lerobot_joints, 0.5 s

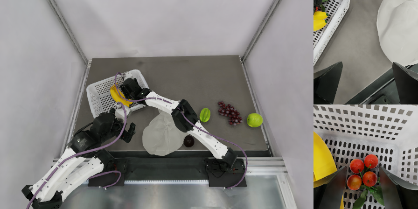R joints 53 157 139 -15 19 10, 458 217 41, 72 43 -54, 52 -85 1, 56. L joints -41 30 41 -47 -2 -1, 155 185 187, 64 -49 -60, -61 -79 0, 87. Camera -163 18 963, 49 3 -87, 0 -100 -3
{"right_j1.pos": 52.9, "right_j2.pos": 157.0, "right_j3.pos": 138.5, "right_j4.pos": -15.2, "right_j5.pos": 18.7, "right_j6.pos": 10.3, "right_grip.pos": 65, "left_j1.pos": -40.6, "left_j2.pos": 29.7, "left_j3.pos": 40.9, "left_j4.pos": -47.3, "left_j5.pos": -2.4, "left_j6.pos": -0.9, "left_grip.pos": 100}

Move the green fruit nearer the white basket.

{"right_j1.pos": 52.8, "right_j2.pos": 156.1, "right_j3.pos": 137.7, "right_j4.pos": -11.7, "right_j5.pos": 19.4, "right_j6.pos": 9.5, "right_grip.pos": 68, "left_j1.pos": -40.6, "left_j2.pos": 29.7, "left_j3.pos": 40.9, "left_j4.pos": -47.3, "left_j5.pos": -2.4, "left_j6.pos": -0.9, "left_grip.pos": 100}
